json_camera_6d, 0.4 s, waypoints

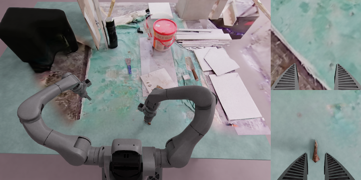R 103 248 1185, 0 51 86, 56 -72 42, 43. L -418 44 1255, -6 28 96, 71 69 -16, 99. Camera 1187, -1 -52 -86
{"right": {"position": [0.103, 0.248, 1.185], "rotation": [-0.830, -0.479, 0.287, 0.558, -0.715, 0.420], "gripper": 0.043}, "left": {"position": [-0.418, 0.044, 1.255], "rotation": [0.703, -0.669, 0.241, 0.708, 0.688, -0.158], "gripper": 0.099}}

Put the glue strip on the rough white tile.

{"right": {"position": [0.103, 0.260, 1.204], "rotation": [-0.825, -0.483, 0.294, 0.565, -0.712, 0.417], "gripper": 0.033}, "left": {"position": [-0.418, 0.044, 1.255], "rotation": [0.704, -0.669, 0.240, 0.708, 0.689, -0.157], "gripper": 0.100}}
